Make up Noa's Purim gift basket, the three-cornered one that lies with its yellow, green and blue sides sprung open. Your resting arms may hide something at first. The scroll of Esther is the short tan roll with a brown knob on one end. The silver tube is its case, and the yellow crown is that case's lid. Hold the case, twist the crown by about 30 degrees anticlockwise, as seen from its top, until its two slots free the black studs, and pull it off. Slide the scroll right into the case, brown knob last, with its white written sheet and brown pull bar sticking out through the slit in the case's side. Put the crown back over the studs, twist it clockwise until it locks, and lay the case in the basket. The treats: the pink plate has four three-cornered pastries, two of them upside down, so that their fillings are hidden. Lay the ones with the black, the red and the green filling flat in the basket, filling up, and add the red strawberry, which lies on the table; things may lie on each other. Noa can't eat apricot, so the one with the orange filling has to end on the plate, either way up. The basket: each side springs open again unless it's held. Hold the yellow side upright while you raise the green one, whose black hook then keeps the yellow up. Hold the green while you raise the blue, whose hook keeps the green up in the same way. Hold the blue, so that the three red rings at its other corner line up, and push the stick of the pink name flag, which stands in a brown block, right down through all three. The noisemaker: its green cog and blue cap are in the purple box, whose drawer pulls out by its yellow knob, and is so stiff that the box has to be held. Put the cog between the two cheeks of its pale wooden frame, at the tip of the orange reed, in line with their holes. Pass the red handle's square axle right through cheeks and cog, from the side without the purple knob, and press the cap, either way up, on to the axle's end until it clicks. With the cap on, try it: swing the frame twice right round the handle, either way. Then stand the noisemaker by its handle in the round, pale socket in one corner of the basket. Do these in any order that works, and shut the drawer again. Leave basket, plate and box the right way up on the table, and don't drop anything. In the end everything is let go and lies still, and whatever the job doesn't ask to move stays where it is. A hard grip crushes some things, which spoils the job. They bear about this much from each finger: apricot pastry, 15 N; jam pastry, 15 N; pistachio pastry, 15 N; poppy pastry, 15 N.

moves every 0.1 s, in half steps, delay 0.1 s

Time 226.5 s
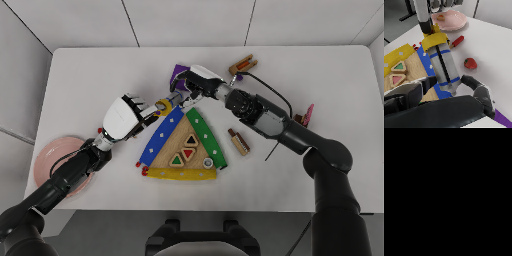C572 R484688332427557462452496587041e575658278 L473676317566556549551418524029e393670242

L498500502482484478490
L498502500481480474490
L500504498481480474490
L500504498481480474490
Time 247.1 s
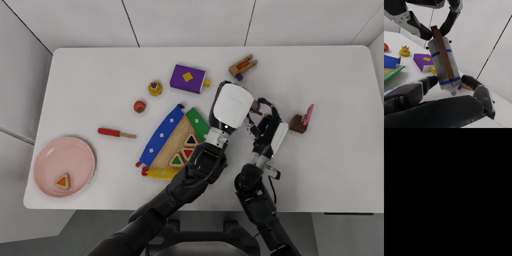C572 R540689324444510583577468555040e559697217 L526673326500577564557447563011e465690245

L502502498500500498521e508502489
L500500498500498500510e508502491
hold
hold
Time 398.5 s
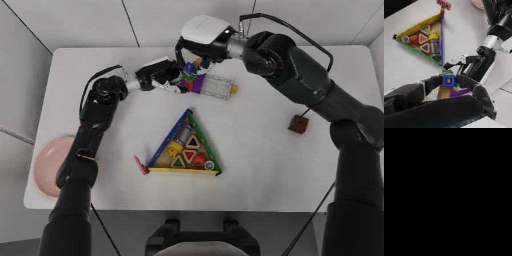C572 R495648334473594481418487555019e580631287 L494672334581509441559503581014e425666272

R502502500500500500517
R503488505502502500506 L494514501
R503488505 L494514501
R503488507 L496514501
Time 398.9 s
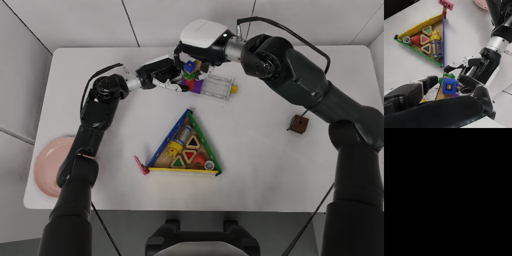C572 R495650332474595480417489555036e580632287 L494670334580508441559501581014e425666272

R503488507 L496514501
R501492504 L496512499
R500494502 L498508500
R502496502 L498504500
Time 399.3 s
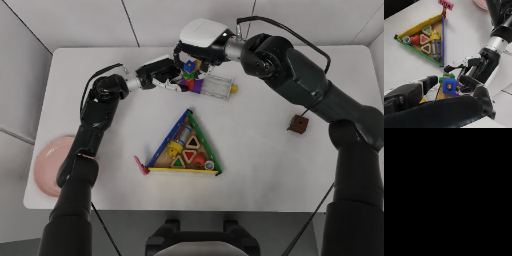C572 R495649333474595480417489555036e580632287 L494670334580508441559501581014e425666272

hold
hold
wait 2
R504468503502498500500
R505434503
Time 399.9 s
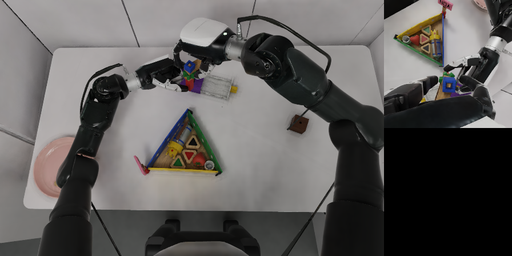C572 R495649333474595480417489555036e580631287 L494670334581509441559501581014e425666272

R510456512513492495500 L484522490502498502490
R510498519525484489500 L467544481503496505490
R511530517523482487500 L458554477503494505490
R512536513519482488500 L459550479501492504490
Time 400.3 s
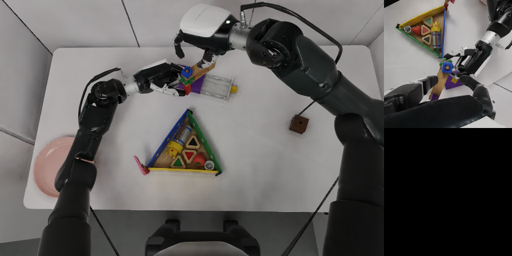C572 R497642336480597490413487547036e581626288 L491675331581511442558501581014e423668270

R510530510517484489500 L465542482502494502490
R510528510516486491500 L468536485
R507534508512488492500 L474530488502496502490
R504540503506492493500 L475528491
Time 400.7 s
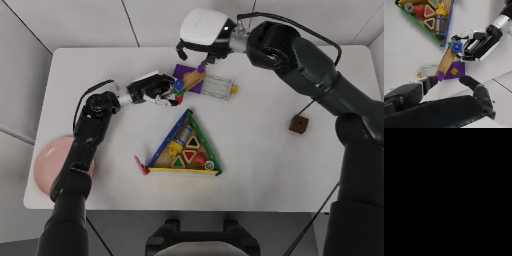C572 R499647338488599501407488536036e581627288 L485683328582513445556501583014e419672264

R502542500503494496500 L479522492502496500490
R498542498502494498500 L483516494504496501490
R497540495 L488510498
R495536495500496498500 L494500501
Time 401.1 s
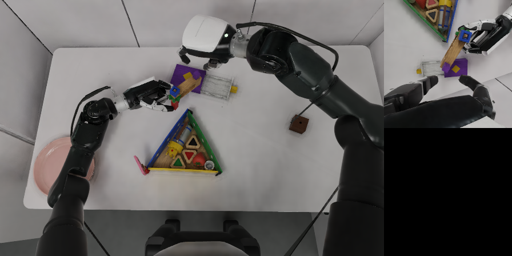C572 R500653339490599505406489533036e582629287 L482687326583514446554502584014e417674261

R495522495 L497496504
R495510495 L497494504
R495504497 L497496504
R495504497 L497496504
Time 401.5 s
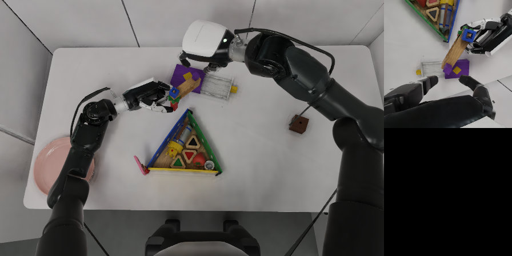C572 R500657339491599505406490532036e582631287 L482688326583514446554502584014e417674261

R495504497 L499496504
R497504495
R498504498
hold
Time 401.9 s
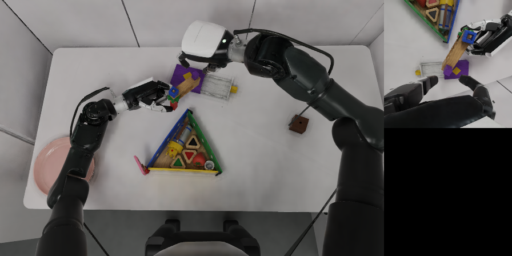C572 R500657339491599505406490531036e582631287 L482688326583514447554501584014e417674261

hold
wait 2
R496512497500500502500
R495522495
R497526493496502501500
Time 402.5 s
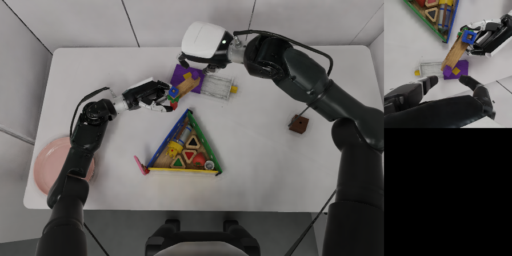C572 R500658339490599505406489531036e581632286 L482687326583514447554501584014e417674261

R497518495
R498512500
R500512500
R502516500e506494499
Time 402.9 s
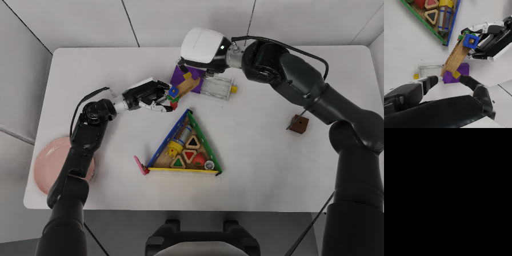C572 R499661338490599504406489531036e581634286 L482687326583514447554501584014e417674261

R502518500e506492499
R505518503
R507508506
R505502505500502500461
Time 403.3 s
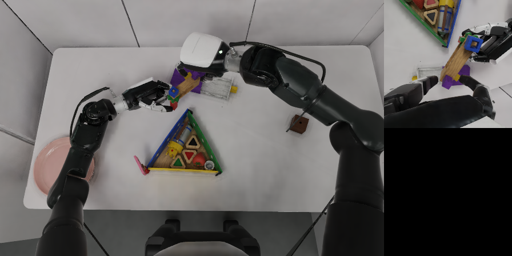C572 R498665337490599503405489531036e582634286 L482687326583514447554501584014e417674261

R504498503500500500461
R504498503500500500491
R503498505
R504498503
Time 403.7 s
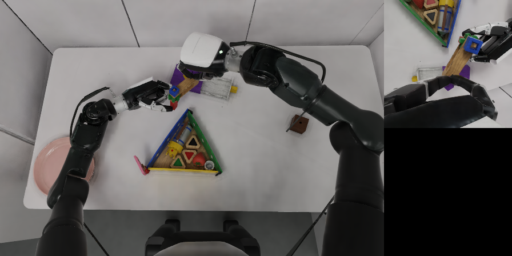C572 R498665338490599503405489530000e582634286 L482687326583514447554501584014e417674261

R504500503
R504500503
hold
hold
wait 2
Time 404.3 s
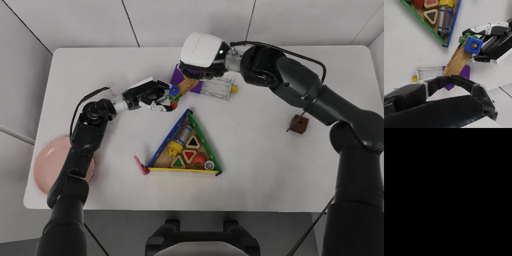C572 R498665338490599503405489530000e582634286 L482687326583515447554501584014e417674261

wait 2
R500500500500502500540
R500498500500502500540
R498498500500500500526
R495500497500498500508
R495500495500498500505
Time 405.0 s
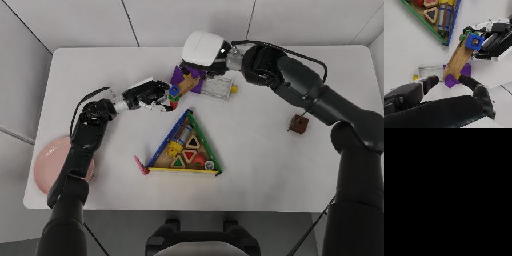C572 R499665338490599504406489532034e582634286 L482687326583515447554501584014e417674261

hold
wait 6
R499504506
R498508510
R496510511
